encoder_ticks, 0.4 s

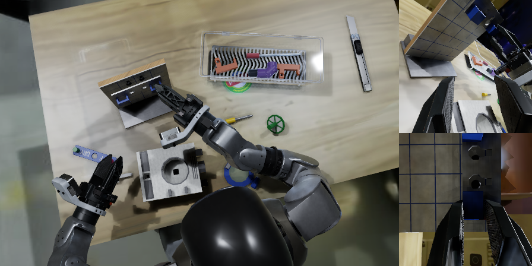R joints -22 -19 37 -28 -76 26 24, 335 -9 162, 91 42 0, 0 -1 100, 18. L joints 0 37 35 -25 -84 69 -25, 252 139 142, 64 -76 -13, -48 -52 71, 36. Camera 100 19 931, 15 -8 -99, -46 -89 0
1798,1829,2467,1728,1188,2340,2323,18,2045,2465,2448,1767,1096,2833,1768,36

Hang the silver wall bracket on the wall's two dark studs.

1787,1832,2462,1742,1191,2339,2318,0,2050,2465,2449,1765,1100,2830,1770,36
